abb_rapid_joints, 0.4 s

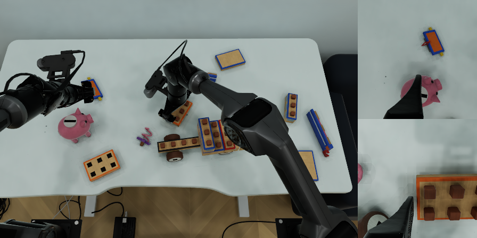R joints 37 152 -121 1 62 -24, 399 5 31, -1 0 -100, 86 -50 -1, 99. L joints -8 92 -46 32 21 -45, 365 290 192, 52 10 -85, 15 -99 -2, 78. Camera -3 6 854, 40 -1 -92, 0 -100 1
T_ROB_R: MoveAbsJ [36.7,151.7,-120.7,1.4,62.4,-23.9], vmax, fine, tool0;
T_ROB_R: g_MoveTo 98.8;
T_ROB_L: MoveAbsJ [-8.2,91.9,-46.4,31.9,21.1,-45.3], vmax, fine, tool0;
T_ROB_L: g_MoveTo 77.6;

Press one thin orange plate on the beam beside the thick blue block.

T_ROB_R: MoveAbsJ [36.6,151.3,-119.7,0.9,61.8,-23.9], vmax, fine, tool0;
T_ROB_R: g_MoveTo 99.5;
